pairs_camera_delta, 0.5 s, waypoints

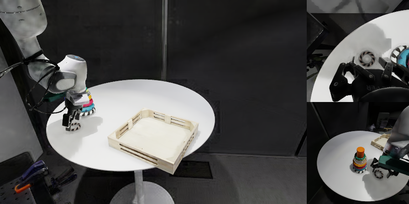R -392 112 872, -26 84 48, 9 -47 88, 88. Camera 528, -1 -88 -48

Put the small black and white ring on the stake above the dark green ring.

position x=+0 y=+1 z=+4 rotation rx=+0.0 ry=-0.2 rz=-0.3 grip=-55
